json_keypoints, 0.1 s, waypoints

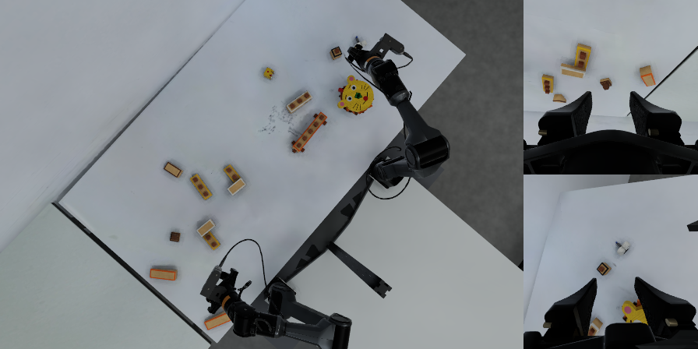R 336 -499 133, 41 -32 -85, -90 -28 -33, 63. L 212 369 167, 55 11 -83, -19 98 0, 50. Camera 284 52 1340, 3 -3 -100, -75 -66 0
{"right": {"points": [286.1, -460.9, 235.3, 373.1, -487.0, 146.6, 298.4, -510.6, 119.1]}, "left": {"points": [146.6, 355.6, 266.6, 205.7, 402.7, 167.1, 219.1, 334.3, 167.2]}}

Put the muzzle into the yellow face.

{"right": {"points": [283.6, -492.4, 204.4, 377.5, -522.9, 124.1, 307.5, -565.2, 102.8]}, "left": {"points": [146.8, 355.7, 266.9, 205.4, 402.9, 167.1, 219.1, 334.2, 167.2]}}
